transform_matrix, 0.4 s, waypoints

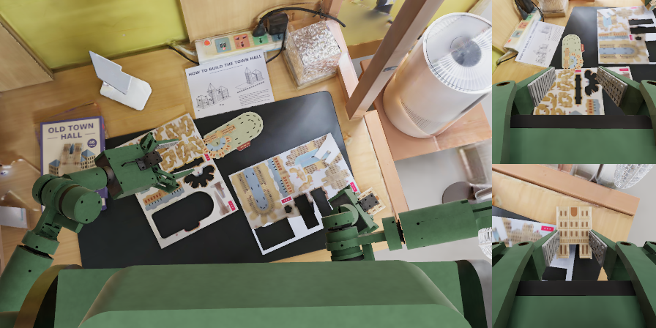R 252 -274 35, 21 -35 -91, -86 -50 0, 47. L 369 153 108, 37 -57 -73, -89 -45 -10, 69. Camera 69 10 1160, 26 -1 -97, -2 -100 0
right matrix: 0.460 -0.863 0.206 0.252 -0.787 -0.504 -0.355 -0.274 0.411 0.001 -0.912 0.035; gripper: 0.047
left matrix: 0.273 -0.887 0.372 0.369 -0.689 -0.450 -0.568 0.153 0.671 -0.101 -0.734 0.108; gripper: 0.069

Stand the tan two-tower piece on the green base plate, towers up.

right matrix: 0.459 -0.864 0.206 0.253 -0.788 -0.503 -0.354 -0.273 0.409 0.000 -0.912 0.065; gripper: 0.043
left matrix: 0.272 -0.888 0.372 0.369 -0.690 -0.449 -0.568 0.153 0.671 -0.102 -0.734 0.108; gripper: 0.071
